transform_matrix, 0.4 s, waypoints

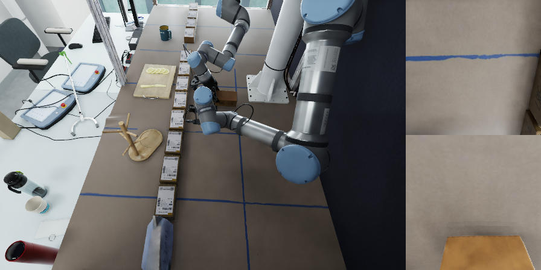R 329 164 64, -50 5 -87, -9 -100 0, 85. L 421 353 133, 0 -48 -88, 100 -1 0, 87. Camera 408 1111 1003, 1 -57 -82, -100 -3 1
right matrix: 0.863 -0.087 -0.498 0.329 -0.074 -0.996 0.045 0.164 -0.500 -0.002 -0.866 0.064; gripper: 0.085
left matrix: 0.007 1.000 -0.004 0.421 0.877 -0.008 -0.480 0.353 -0.480 0.000 -0.877 0.133; gripper: 0.087

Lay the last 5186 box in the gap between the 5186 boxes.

right matrix: 0.921 0.083 -0.381 0.399 0.192 -0.947 0.259 0.146 -0.339 -0.312 -0.888 0.108; gripper: 0.045
left matrix: 0.007 1.000 -0.005 0.421 0.877 -0.009 -0.480 0.353 -0.480 -0.001 -0.878 0.133; gripper: 0.088
